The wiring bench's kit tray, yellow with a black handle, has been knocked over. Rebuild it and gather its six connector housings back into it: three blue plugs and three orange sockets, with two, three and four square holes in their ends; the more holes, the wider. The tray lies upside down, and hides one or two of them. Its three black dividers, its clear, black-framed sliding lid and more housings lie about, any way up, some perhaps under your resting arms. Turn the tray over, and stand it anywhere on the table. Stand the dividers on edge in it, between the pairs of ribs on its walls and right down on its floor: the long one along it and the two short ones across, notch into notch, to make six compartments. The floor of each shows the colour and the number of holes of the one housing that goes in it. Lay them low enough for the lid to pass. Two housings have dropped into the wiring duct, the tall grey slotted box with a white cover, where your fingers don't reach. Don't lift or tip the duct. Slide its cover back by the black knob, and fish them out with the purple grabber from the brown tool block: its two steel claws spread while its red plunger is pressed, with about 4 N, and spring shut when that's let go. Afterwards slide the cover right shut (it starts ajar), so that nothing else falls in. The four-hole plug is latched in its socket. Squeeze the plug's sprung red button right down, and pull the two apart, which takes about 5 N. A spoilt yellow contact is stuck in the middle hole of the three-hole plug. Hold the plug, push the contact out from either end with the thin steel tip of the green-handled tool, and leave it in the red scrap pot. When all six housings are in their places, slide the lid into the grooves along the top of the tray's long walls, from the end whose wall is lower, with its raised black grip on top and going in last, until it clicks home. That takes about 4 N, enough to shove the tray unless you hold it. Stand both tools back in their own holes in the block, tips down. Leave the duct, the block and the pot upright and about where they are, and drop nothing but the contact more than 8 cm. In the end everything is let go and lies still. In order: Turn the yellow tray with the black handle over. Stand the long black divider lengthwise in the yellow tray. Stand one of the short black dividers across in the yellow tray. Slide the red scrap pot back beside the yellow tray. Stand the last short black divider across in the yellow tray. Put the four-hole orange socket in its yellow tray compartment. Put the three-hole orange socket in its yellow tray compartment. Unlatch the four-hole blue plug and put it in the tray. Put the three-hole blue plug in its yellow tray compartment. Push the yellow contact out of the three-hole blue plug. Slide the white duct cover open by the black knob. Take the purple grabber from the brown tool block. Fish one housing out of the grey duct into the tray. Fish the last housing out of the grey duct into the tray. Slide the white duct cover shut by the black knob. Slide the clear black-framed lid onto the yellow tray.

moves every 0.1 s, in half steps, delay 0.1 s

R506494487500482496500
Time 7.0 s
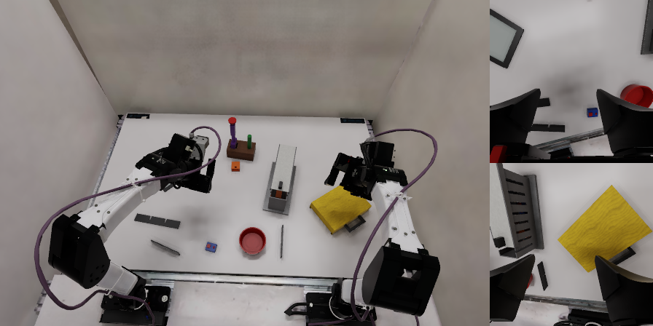C556 R575700363490582557592530474086 L458701369521584551595495469086

R511490474499462490500
R526492460506442487500
R536490456513428482500
R538494460521428485500
R532500463524430484500
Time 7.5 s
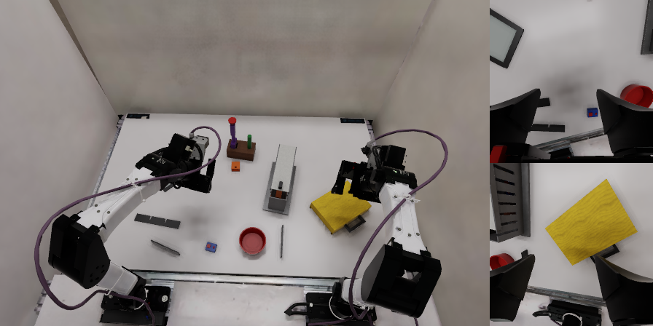C556 R582701358484583553597524492086 L458701369521584551595495469086

R520504467526436488500
R513510471528440489500
R519524472537436485500
R529538471546432481500
R535566470552438480500
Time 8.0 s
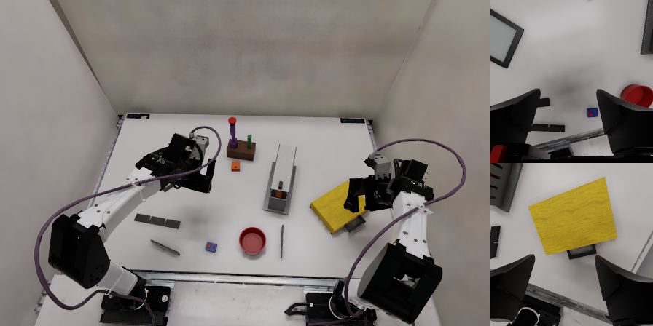C556 R589706350473579555596516524086 L458701369521584551595495469086

R538584479555444479500
R524588484544458485500
R513582489535470493500
R506548506526478495500
R501518514523484497500
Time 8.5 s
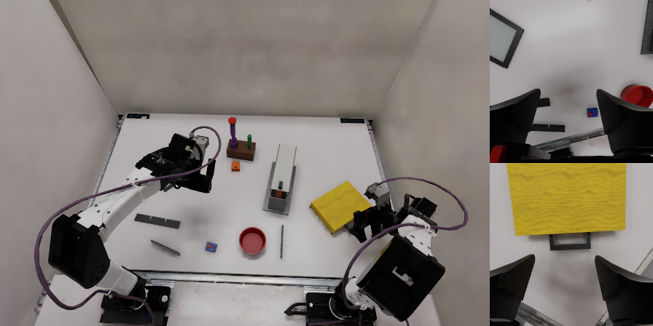C556 R595725340465572560589506545086 L458701369521584551595495469086

R500494523520488498500
R497488521516492500500
R493490515512494503500
R491492511511494504500
R492494509510496503500
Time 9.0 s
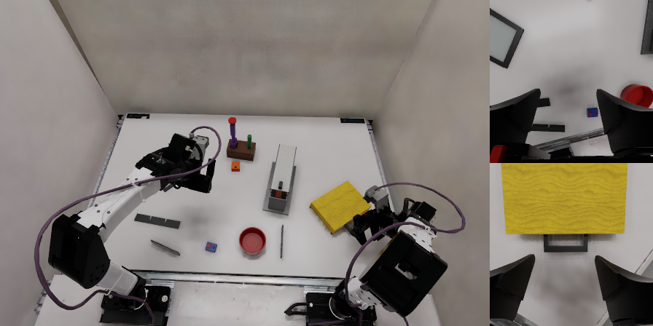C556 R596727342464569563587501549086 L458701369521584551595495469086

R492496505505498503500
R495500501
hold
hold
hold
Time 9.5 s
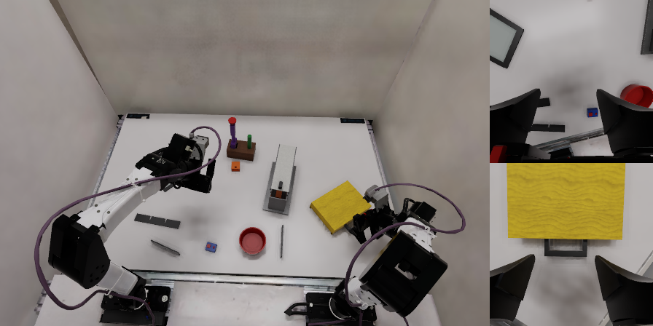C556 R595726343462566565586500551086 L458701369521584551595495469086

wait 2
R500508504
R501514510501500498500
R499522513
R498526515
R495526516
R497524517
R498520515
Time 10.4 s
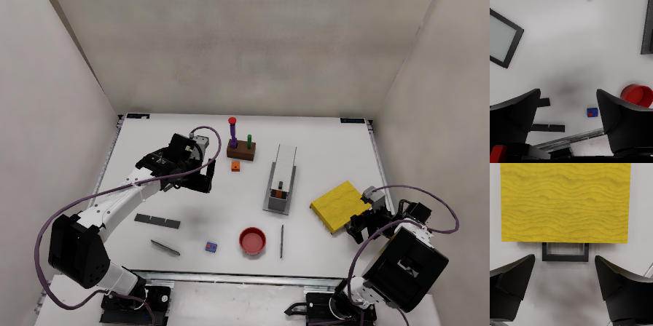C556 R595730344462566565586500551086 L458701369521584551595495469086

R498520515
R500516512
R498516511
R498518508
R496518507496500500500
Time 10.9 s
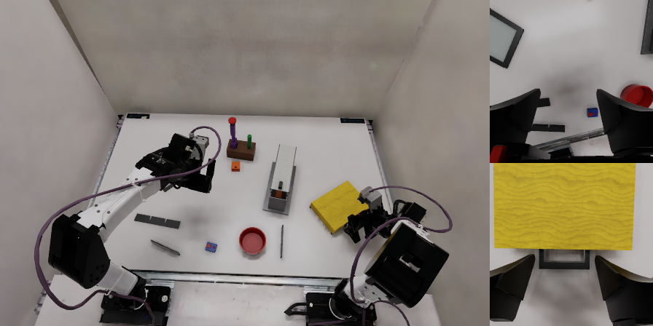C556 R594733346462565565586500551086 L458701369521584551595495469086

R498514503
R501508503
R502504504
R504502505
R504502505
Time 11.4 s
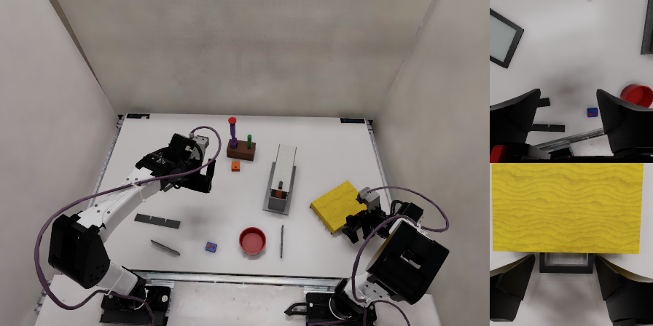C556 R593735346461565565586501551086 L458701369521584551595495469086

R503502502
R505502503
R506502501
R506502501
R506500501
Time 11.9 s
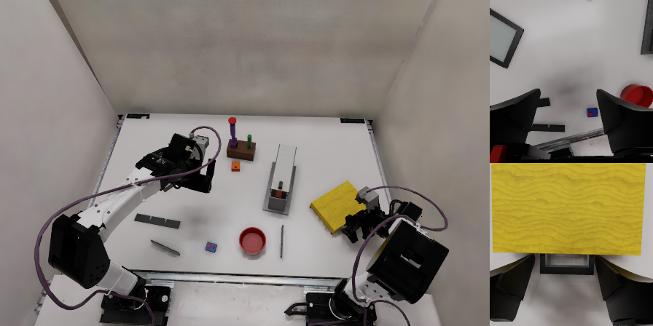C556 R592735346461566564586501551086 L458701369521584551595495469086

R505498503
R505496503
R502496504
R502496504
R502496504
R502496504
hold
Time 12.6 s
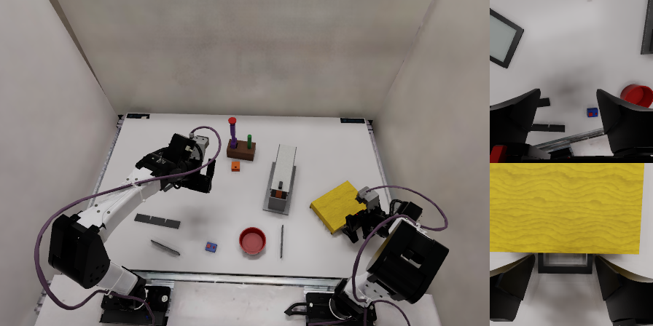C556 R593735347462567564586501551086 L458701369521584551595495469086

hold
hold
hold
R498502499500500500460
R498502499500500500460
R498502499500500500460
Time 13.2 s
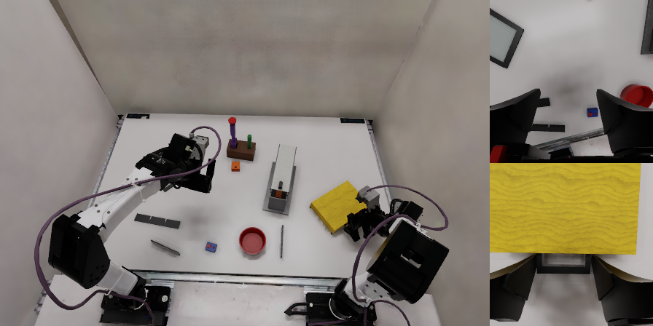C556 R593735347462567564586500551074 L458701369521584551595495469086

R498502499500500500460
R498502499500500500460
R498502499500500500460
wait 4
R500484500 L507490497506508487500
R502466501 L515480495509516473500
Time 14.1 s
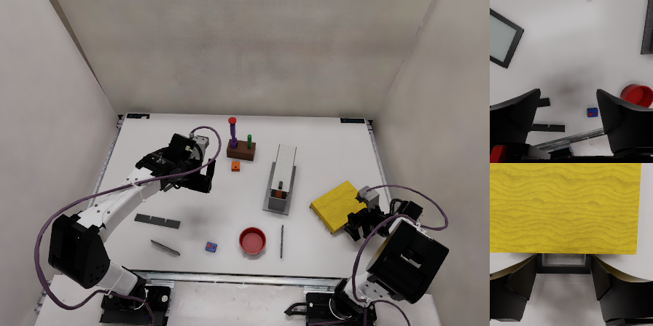C556 R593735347462567564586500551072 L458701369521584550595495469086

R500446500 L514466485519526457500
R499428497 L512440484531532444500
R498416499 L510424480544538438500
R494416499 L512416477553544439500
R488420493499500506490 L514420473559550445500
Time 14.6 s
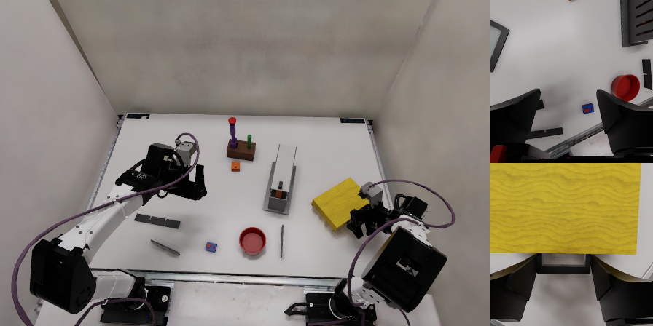C556 R594727347463567564586499550072 L456699363544572553588476459086

R483424490497502510490 L513422471563552449500
R469412489490506517490 L511424469568554457500
R458400489487508522490 L509424466572554462500
R442376491481510528490 L508424463576554471500
R432360489479512532490 L506428459579554477500
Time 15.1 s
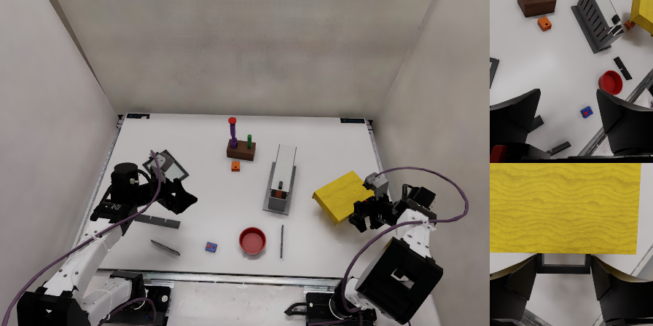C556 R591714347461568562587505549072 L453692357572539558569470434086

R427352486475514534490 L503432460577552485500
R423350481472514535490 L499442460573548490500
R423354477469516535490 L498454468559538496500
R421356476467518536490 L498468473546528497500
R415366479460520539490 L501474482531520500500
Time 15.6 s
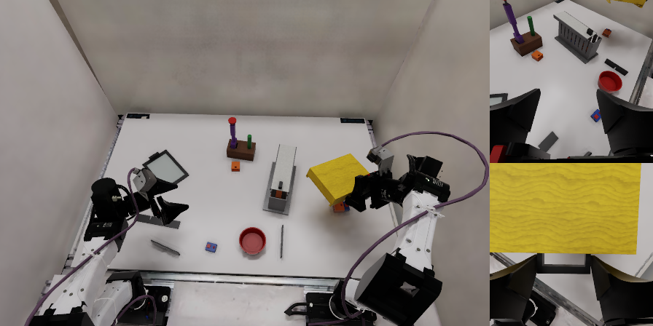C556 R581687350455568558588521543072 L451685352585513551552491415086

R408378482454522542490 L503482488521514501500
R398398488447524545490 L505484491515510502500
R390412490444528546490 L503488495511508502500
R384434491443530545490 L502490497509506501500
R382448494442530542490 L502490497509506501500
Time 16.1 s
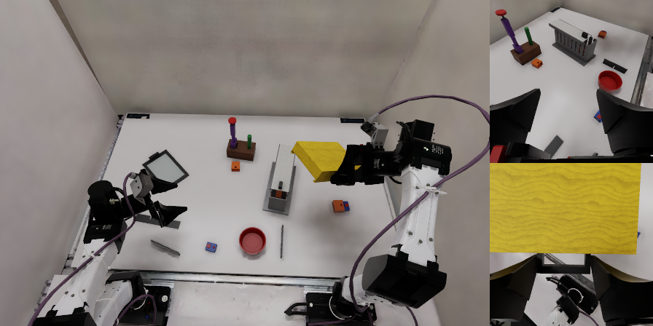C556 R563666352445569547584547528072 L451684350588508547547497412086

R383464497441532539490 L501492498507504500500
R384472503441532537490 L500494500
R386478504440532534490 L498498499
R387478509440532529490
R387478514443532524490
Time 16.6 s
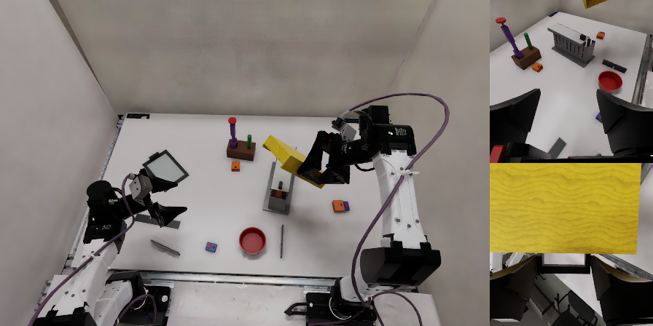C556 R539662351436571529573568496072 L451682350589506545545501411086

R387478516443532522490
R387478516443532517490
R388478519442532514490
R388482519443532510490
R389488517442532507490
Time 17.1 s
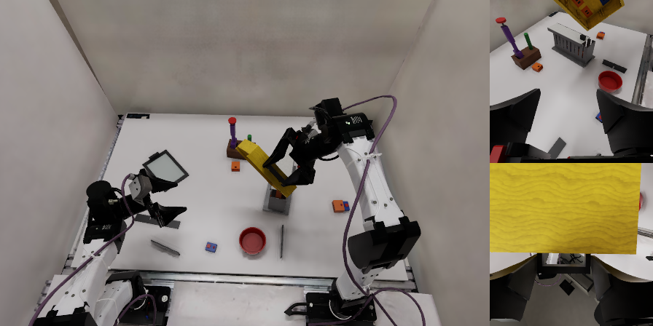C556 R516662353432572510564566460072 L451682350589506545545501411086

R390500516441532504490
R393508515441532502490
R395524516441530497490
R395536519442528495490
R401556517444528492490
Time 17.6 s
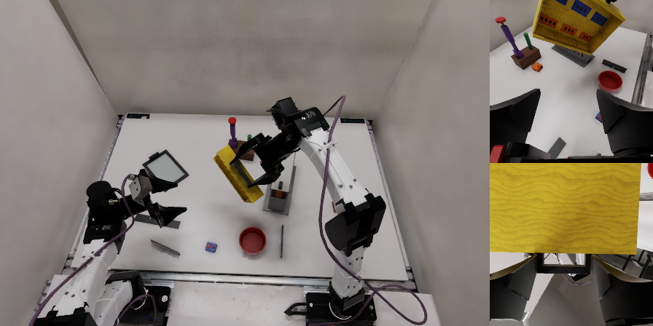C556 R494667355433574492557544431072 L451682350589506545545501411086

R405570515445526490490
R411580512449526488490
R413584513453524486490
R423576515461520488490
R432566515468516490490
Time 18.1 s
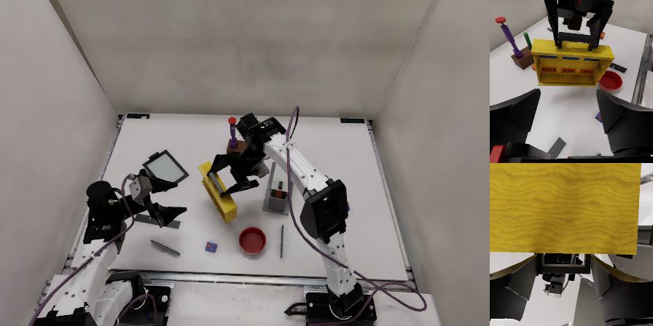C556 R475687356440576475550511414072 L451682350589506545545501411086

R459548510480510495490
R481534505488506500490
R495508501496504502490
R500494500
R502482497
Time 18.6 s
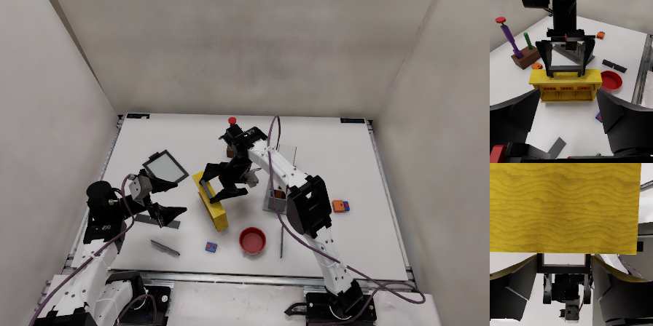C556 R468700358443576469547499412072 L451682350589507545545501411086

R502478497
R503478495
R504478493
R504480493
R504480493
R504480493
R504480493
R504480493
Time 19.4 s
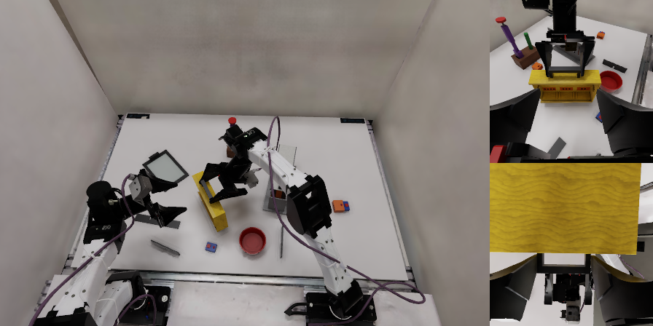C556 R468700358442576470546500411072 L451682350589507545545501411086

R503482495
R502488497
hold
hold
R499504502
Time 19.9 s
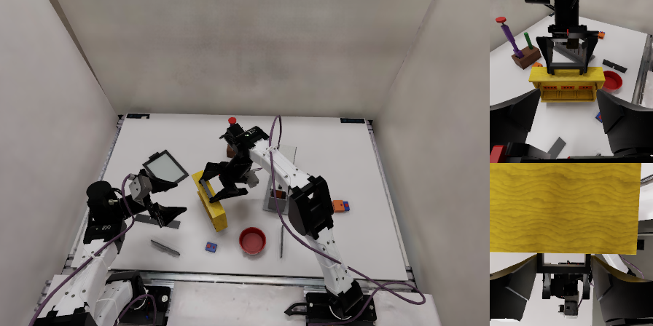C556 R468697357441575469546500411072 L451682350589507545545501411086

R499504502
R499504502
R496518507
R496530511502502504490
R496530511
R496536511
R493522515504500505490
R493520515506500506490
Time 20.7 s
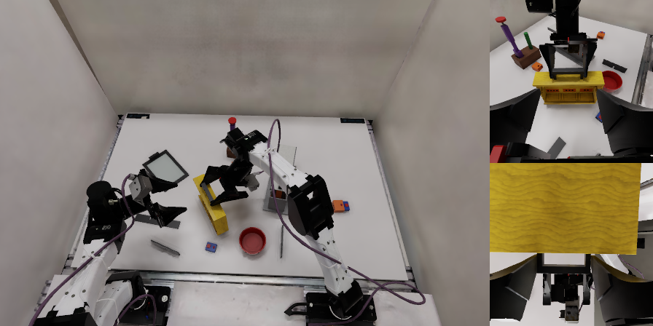C556 R469701356442575468546498411072 L451682350589507545545501411086

R496518511505500503490
R498524511
R499524509
R499526509503500502490
R500526507
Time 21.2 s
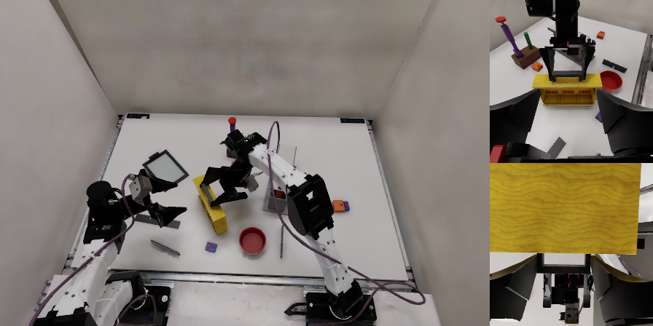C556 R468704357441574468546498411072 L451682350589507545545501411086

R499518509
R498512511
R498506511
R498504511
R499504509
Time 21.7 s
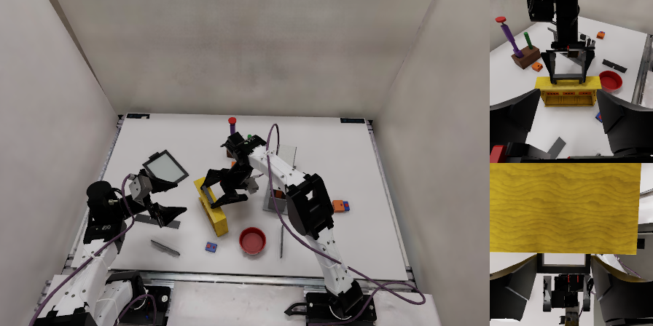C556 R468706357441574468546498411072 L451682350589507545545501411086

R499504509
R500504507
R500502507
R501502505
hold
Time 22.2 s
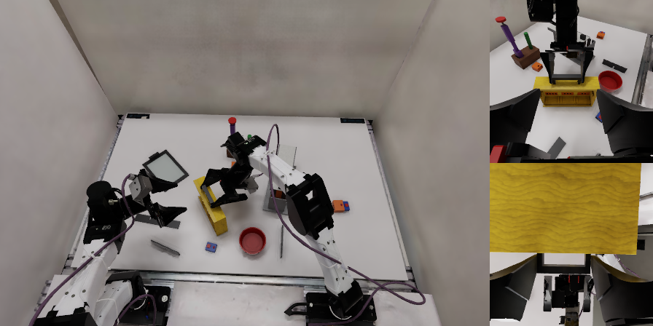C556 R468707357441574469546500411072 L451682350589507545545501411086

hold
hold
hold
R499502497498500499515
R499502497498500499515
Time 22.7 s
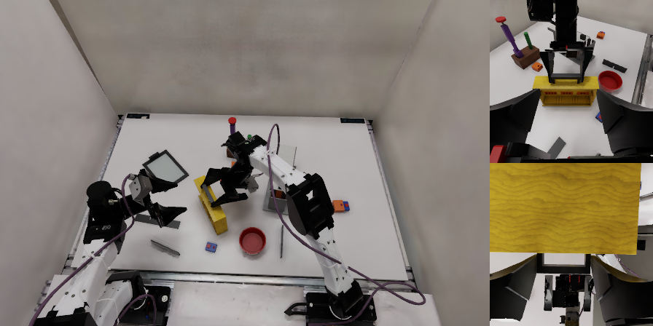C556 R468707358440574470545500411072 L451682350589507545545501411086

R499502497498500499515
hold
R502506501
R502506501
R502504501
R502504501
R502504501
R502504501
R502504501
R502504501
